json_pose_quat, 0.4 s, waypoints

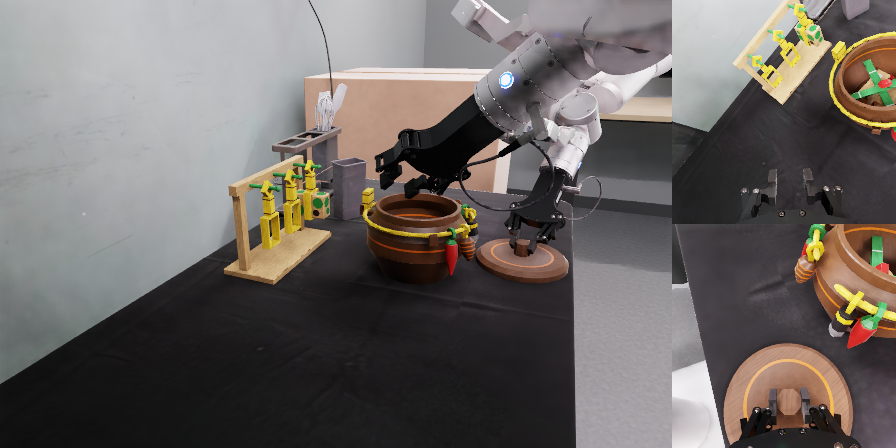R 322 -101 38, 22 67 -70, 95 -31 0, 24. L 439 197 210, 72 -22 -66, -60 -68 -43, 29. Camera 275 695 364, 42 -83 -37, -90 -44 -2
{"right": {"position": [0.322, -0.101, 0.038], "rotation": [0.225, -0.747, -0.541, -0.313], "gripper": 0.024}, "left": {"position": [0.439, 0.197, 0.210], "rotation": [0.063, -0.820, 0.397, -0.408], "gripper": 0.029}}

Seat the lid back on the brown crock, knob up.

{"right": {"gripper": 0.000}, "left": {"position": [0.436, 0.262, 0.200], "rotation": [0.020, -0.899, 0.228, -0.373], "gripper": 0.030}}
